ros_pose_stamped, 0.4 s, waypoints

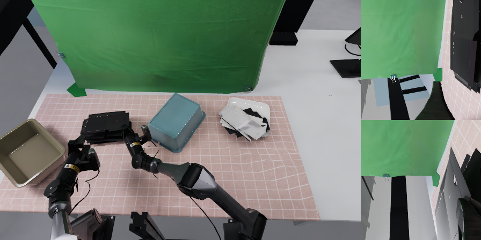R 412 232 113, 85 50 -17, -13 -12 -98, 1. L 279 347 209, 96 2 -29, -29 -1 -96, 49. Camera -101 -39 941, 56 1 -83, 2 -100 0
right_pose: {position: {x: 0.4118, y: 0.2323, z: 0.1132}, orientation: {x: -0.671, y: 0.367, z: -0.327, w: 0.554}}
right_gripper: {position: 0.0007}
left_pose: {position: {x: 0.2785, y: 0.3474, z: 0.2086}, orientation: {x: -0.575, y: 0.562, z: -0.419, w: 0.423}}
left_gripper: {position: 0.0488}

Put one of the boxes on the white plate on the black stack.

right_pose: {position: {x: 0.4141, y: 0.2391, z: 0.1026}, orientation: {x: -0.668, y: 0.356, z: -0.301, w: 0.580}}
right_gripper: {position: 0.0005}
left_pose: {position: {x: 0.2786, y: 0.3472, z: 0.2088}, orientation: {x: -0.575, y: 0.561, z: -0.419, w: 0.423}}
left_gripper: {position: 0.0490}
